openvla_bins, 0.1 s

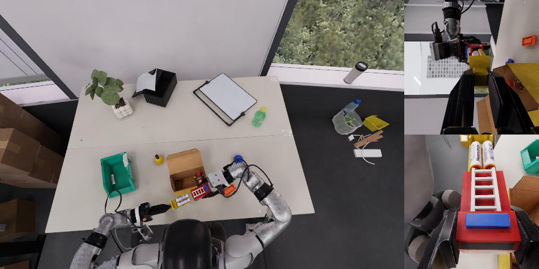R 0 218 782, -82 53 21, -42 -81 42, 40. L -125 266 748, 96 -24 15, -3 45 89, 14. Camera 1002, 0 -43 -90

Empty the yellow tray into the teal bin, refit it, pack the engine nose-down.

128 128 128 128 128 128 0 126 129 128 128 128 128 0
